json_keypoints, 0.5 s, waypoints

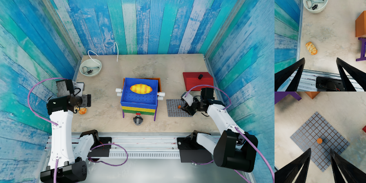R 225 -275 60, 36 35 -87, 71 -71 1, 43. L 206 358 206, 49 14 -86, 6 -99 -12, 80. Camera -108 22 852, 49 3 -87, 1 -100 -2
{"right": {"points": [181.8, -316.3, 164.3, 202.2, -252.2, 60.1, 246.9, -296.9, 60.5]}, "left": {"points": [146.9, 341.2, 309.1, 209.1, 308.0, 199.9, 202.9, 407.1, 212.0]}}

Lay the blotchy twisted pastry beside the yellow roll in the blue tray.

{"right": {"points": [181.8, -316.3, 164.5, 201.8, -251.9, 60.2, 247.1, -297.3, 60.5]}, "left": {"points": [163.4, 388.8, 184.7, 242.7, 390.5, 81.6, 176.3, 465.6, 80.6]}}
